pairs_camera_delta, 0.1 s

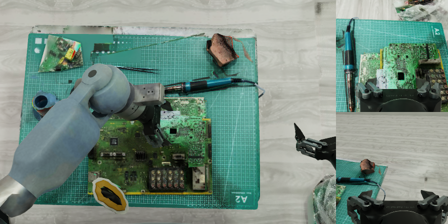R 335 15 1264, -20 -61 77, 97 -21 9, 103. L 7 38 1361, 45 29 85, -4 95 -31, 83. Camera 1403, 0 -24 -97

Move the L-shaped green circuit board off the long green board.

R: position x=-26 y=+4 z=+2 rotation rx=-1.0 ry=+0.9 rz=-5.1 | L: position x=-28 y=+5 z=-4 rotation rx=+0.0 ry=-2.2 rz=-6.4 grip=-41
